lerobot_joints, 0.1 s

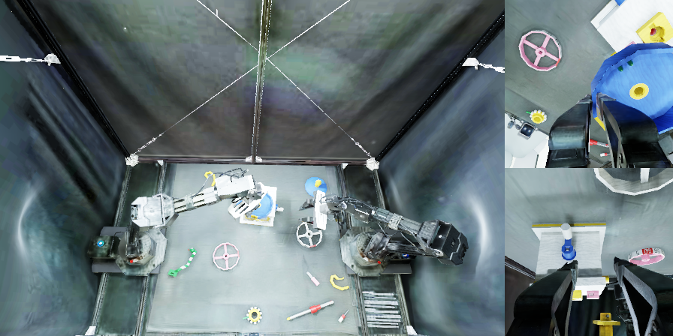R joints -37 -25 53 30 34 128, 126 -190 130, 7 56 -83, -99 10 -2, 36. L joints 14 21 -35 -2 105 -121, 88 30 264, -3 3 -100, 69 -73 -4, 3. Camera -230 48 1236, 46 -3 -89, 0 -100 3
{"right_j1.pos": -37.2, "right_j2.pos": -25.0, "right_j3.pos": 53.2, "right_j4.pos": 30.1, "right_j5.pos": 34.5, "right_j6.pos": 128.4, "right_grip.pos": 57, "left_j1.pos": 13.9, "left_j2.pos": 21.1, "left_j3.pos": -35.3, "left_j4.pos": -2.4, "left_j5.pos": 104.7, "left_j6.pos": -121.2, "left_grip.pos": 6}

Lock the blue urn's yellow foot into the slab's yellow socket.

{"right_j1.pos": -37.2, "right_j2.pos": -25.0, "right_j3.pos": 53.2, "right_j4.pos": 30.1, "right_j5.pos": 34.5, "right_j6.pos": 128.4, "right_grip.pos": 58, "left_j1.pos": 16.4, "left_j2.pos": 23.8, "left_j3.pos": -38.8, "left_j4.pos": -1.7, "left_j5.pos": 104.5, "left_j6.pos": -122.8, "left_grip.pos": 0}
